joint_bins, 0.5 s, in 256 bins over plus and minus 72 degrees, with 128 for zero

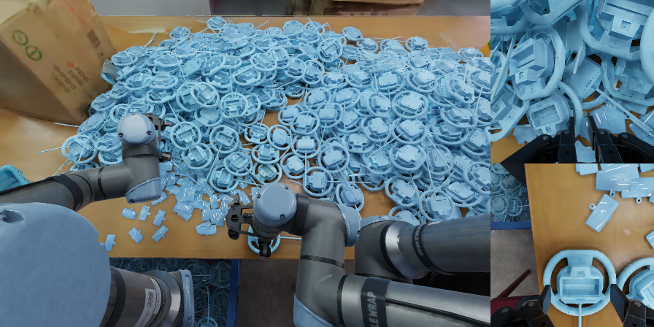R joints -13 -74 -147 -49 90 -9, 194 -64 44, 0 0 -100, 100 -8 0, 74. L joints -80 -93 -140 -19 102 14, 440 309 53, 25 26 -93, 1 -96 -27, 20. Camera 60 -13 762, 46 0 -89, 0 -100 0

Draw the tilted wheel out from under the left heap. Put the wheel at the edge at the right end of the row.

128 127 128 129 128 128 100 128 126 128 130 129 128 0
